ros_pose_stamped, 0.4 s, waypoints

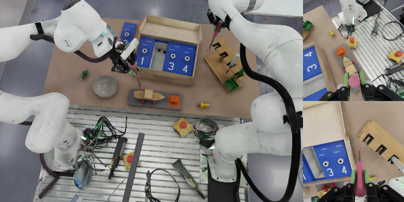R 466 -282 315, 1 0 -100, -24 -97 0, 19. L 221 68 315, -23 -59 -77, -90 42 -6, 19. Camera -248 -25 1162, 37 1 -93, 8 -100 1
right_pose: {position: {x: 0.4659, y: -0.2820, z: 0.3155}, orientation: {x: 0.992, y: -0.123, z: 0.003, w: 0.001}}
right_gripper: {position: 0.0187}
left_pose: {position: {x: 0.2214, y: 0.0677, z: 0.3146}, orientation: {x: 0.498, y: -0.800, z: 0.202, w: 0.268}}
left_gripper: {position: 0.0187}

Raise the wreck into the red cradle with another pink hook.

right_pose: {position: {x: 0.4666, y: -0.2814, z: 0.2313}, orientation: {x: 0.992, y: -0.123, z: 0.003, w: 0.001}}
right_gripper: {position: 0.0003}
left_pose: {position: {x: 0.2214, y: 0.0676, z: 0.3146}, orientation: {x: 0.498, y: -0.800, z: 0.202, w: 0.268}}
left_gripper: {position: 0.0003}
